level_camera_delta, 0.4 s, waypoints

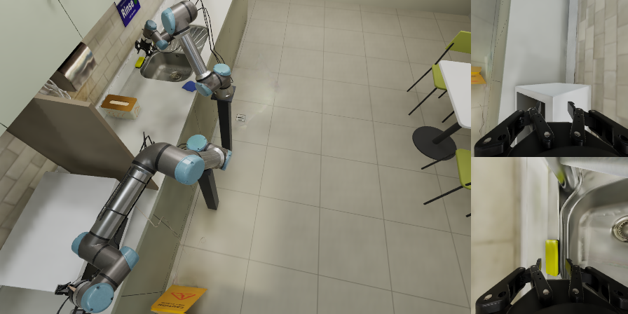R -751 1211 1614, -52 85 10, 83 53 -16, 58. L -612 997 -16, -71 70 7, -70 -71 8, 63. Camera 1293, 0 87 49, 100 0 0

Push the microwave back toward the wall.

R500500500500500500499 L494508500501500499486
